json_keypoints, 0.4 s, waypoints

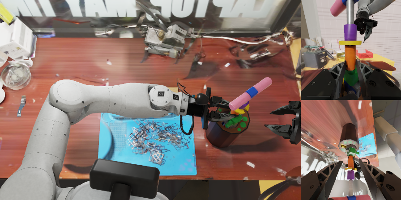R 362 -376 316, 22 60 -77, -94 34 -1, 51. L 396 -281 261, 2 -100 0, -100 -2 -1, 26. Camera 0 -62 1121, 41 7 -91, 17 -98 0
{"right": {"points": [336.1, -447.9, 408.3, 396.0, -387.6, 316.4, 329.0, -363.6, 316.1]}, "left": {"points": [393.1, -161.4, 261.1, 372.8, -281.9, 260.9, 418.5, -280.9, 261.2]}}

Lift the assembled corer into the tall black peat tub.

{"right": {"points": [335.7, -447.7, 408.3, 395.9, -387.5, 316.4, 328.4, -363.2, 316.1]}, "left": {"points": [393.2, -161.4, 255.3, 385.6, -281.6, 255.0, 405.6, -281.2, 255.1]}}
